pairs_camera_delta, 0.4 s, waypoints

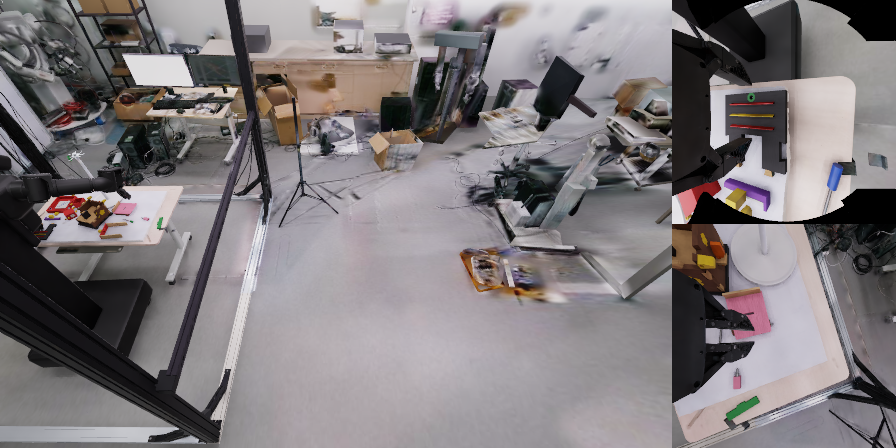R -1483 -189 2306, 6 49 87, 96 22 -19, 23. L -2044 79 2226, 25 64 73, -6 -74 67, 98. Camera 1713, 0 -67 -74

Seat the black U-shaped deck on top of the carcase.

R: position x=+0 y=+0 z=+0 grip=+1 | L: position x=+3 y=+2 z=+5 rotation rx=-0.3 ry=+0.3 rz=-0.2 grip=-40
